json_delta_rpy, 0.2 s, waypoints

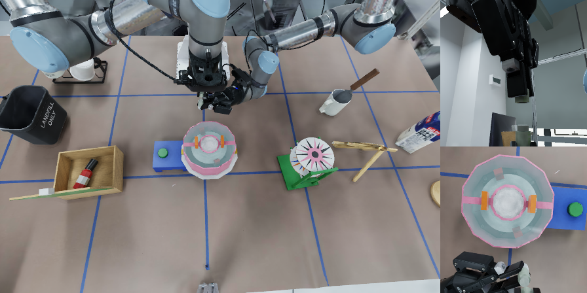R 428 -10 298, -7 -9 -99, 7 -99 8, 16. L 422 -8 225, 52 -77 37, -83 -55 1, 16. Camera 852 -1 823, -41 6 -91, 6 100 4

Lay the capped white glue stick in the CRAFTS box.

{"right": {"position": {"x": 0.0, "y": 0.0, "z": -8.8}, "rotation": {"roll": -0.1, "pitch": 0.1, "yaw": -0.1}, "grip": 0.00}, "left": {"position": {"x": 0.0, "y": 0.0, "z": 0.1}, "rotation": {"roll": 0.1, "pitch": 0.1, "yaw": 0.0}, "grip": 0.00}}
